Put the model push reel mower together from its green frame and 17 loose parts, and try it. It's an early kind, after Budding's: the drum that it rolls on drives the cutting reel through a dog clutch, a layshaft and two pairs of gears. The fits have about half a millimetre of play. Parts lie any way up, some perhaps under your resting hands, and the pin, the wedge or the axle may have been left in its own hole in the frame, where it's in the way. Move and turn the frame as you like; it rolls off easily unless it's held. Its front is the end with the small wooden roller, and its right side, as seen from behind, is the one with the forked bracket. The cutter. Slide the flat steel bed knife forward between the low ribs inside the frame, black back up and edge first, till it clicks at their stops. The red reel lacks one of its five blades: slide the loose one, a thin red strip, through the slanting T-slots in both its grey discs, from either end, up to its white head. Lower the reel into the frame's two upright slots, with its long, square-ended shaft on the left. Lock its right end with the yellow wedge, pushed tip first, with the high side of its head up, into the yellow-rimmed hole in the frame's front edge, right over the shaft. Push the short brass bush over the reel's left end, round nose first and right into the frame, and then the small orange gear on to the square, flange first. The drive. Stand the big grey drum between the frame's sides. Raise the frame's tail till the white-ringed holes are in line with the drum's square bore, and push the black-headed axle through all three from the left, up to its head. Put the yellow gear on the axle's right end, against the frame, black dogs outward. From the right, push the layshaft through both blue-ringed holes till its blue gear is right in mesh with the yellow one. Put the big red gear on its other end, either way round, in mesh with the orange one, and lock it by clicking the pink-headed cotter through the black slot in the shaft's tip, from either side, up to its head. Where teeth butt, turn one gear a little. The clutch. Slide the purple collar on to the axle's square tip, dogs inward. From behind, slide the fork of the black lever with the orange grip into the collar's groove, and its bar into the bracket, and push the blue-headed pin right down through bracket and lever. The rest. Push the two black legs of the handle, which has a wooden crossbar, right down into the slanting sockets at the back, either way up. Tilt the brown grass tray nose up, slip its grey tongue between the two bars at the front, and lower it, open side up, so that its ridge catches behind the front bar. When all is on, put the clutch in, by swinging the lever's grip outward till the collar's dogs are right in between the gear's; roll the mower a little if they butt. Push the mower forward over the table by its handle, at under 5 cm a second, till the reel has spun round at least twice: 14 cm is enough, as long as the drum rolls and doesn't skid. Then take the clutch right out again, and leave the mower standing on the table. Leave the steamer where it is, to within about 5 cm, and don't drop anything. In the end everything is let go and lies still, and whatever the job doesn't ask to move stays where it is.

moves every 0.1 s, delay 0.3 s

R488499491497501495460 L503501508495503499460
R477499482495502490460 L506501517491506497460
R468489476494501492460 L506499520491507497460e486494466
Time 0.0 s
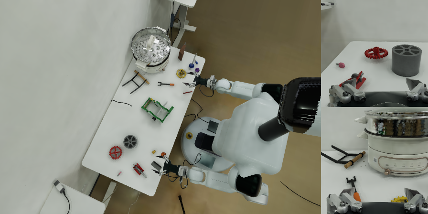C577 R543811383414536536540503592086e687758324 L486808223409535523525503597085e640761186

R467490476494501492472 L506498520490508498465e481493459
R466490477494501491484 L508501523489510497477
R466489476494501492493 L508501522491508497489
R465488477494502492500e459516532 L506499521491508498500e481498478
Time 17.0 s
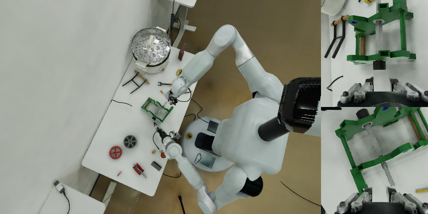C577 R516813329483598488444501583026e582681383 L487816293458564565553575460027e574769171

R505497487500484502500e487477484
R504497493501487502500
R501501496501494501500
R501505496e487491487
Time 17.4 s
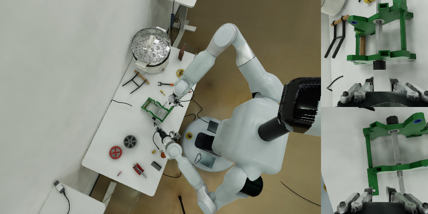C577 R519811323483597482424499565026e579674380 L487816293458564565553575460027e574769171

R500507495e485490484
R498506499
R498505498501499501500
R498505497
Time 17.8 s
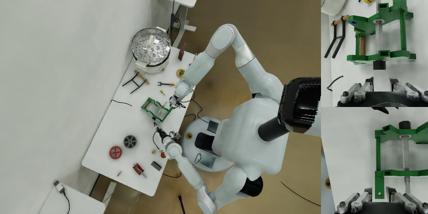C577 R520813321483597481421498561026e575671376 L487816293458564565553575460027e574769171

R500504498e492496491
Re494494492
R498500502
R498499501
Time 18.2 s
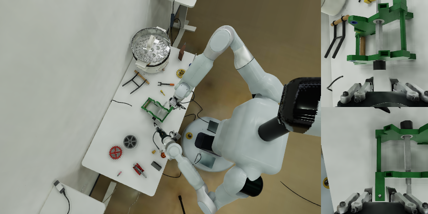C577 R520815320483597481421498561026e573670374 L487816293458564565553575460027e574769171

R498499501
R498499501
hold
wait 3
R498510501500499499509 L500504509498499497523
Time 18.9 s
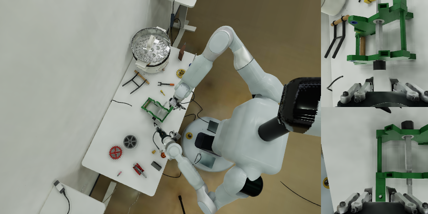C577 R520815320483597482420497560026e571670372 L487816293458564565553575460027e573769173

R496519501501499499509 L499508518495498495523
R498523499501500500506 L497508521496499496515
R499519496 L496507517497499497500
R500513496e491508493 L496508509497499497500
R499509497e493504493 L497506507
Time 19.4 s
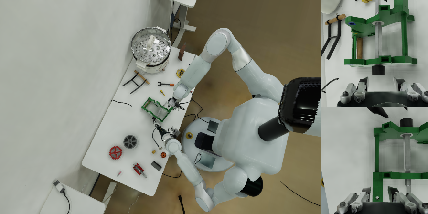C577 R518820321483597483420496560035e569672371 L487818299460568561557571458049e570771177

R500507499 L496507504
R501506499 L497507504
R501505499 L497506504
R501504499 L498504503
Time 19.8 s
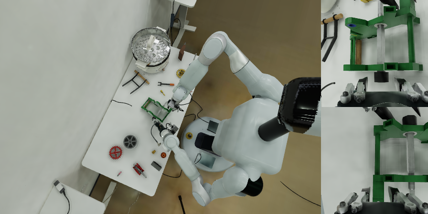C577 R517824320483597483420497560035e566675369 L486821302462571559559568456049e567773183

R501502499 L498504503
L497505504
L497505503
L499502501
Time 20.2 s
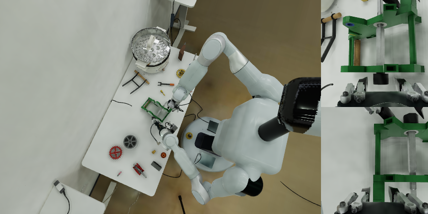C577 R517825320483597483420497560035e566676369 L485823303462571559559568456049e567773185

hold
hold
hold
R500500499500500499465 L500500500500500500460
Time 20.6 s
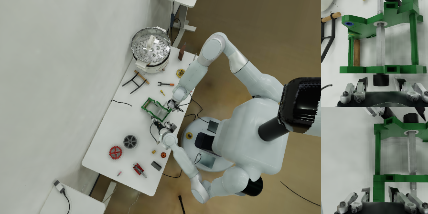C577 R518825320483597483420497560035e565676368 L484824304462571559559568456049e566773185

R500500500500500499465 L500500500500500500460
R500500500500500500477 L500500500500500500463
R499500500500500500482 L500500500500500500473
R499500500500500500482 L500500500500500500473
R500500500500500500482 L500500500500500500473
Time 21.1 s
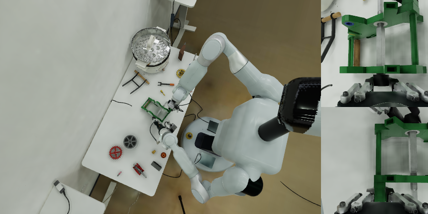C577 R518825319483597482420497560020e565676368 L484824304462571559559568456028e566773185

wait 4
L498500496
L495500493
L489500484
L483500477
L479500473
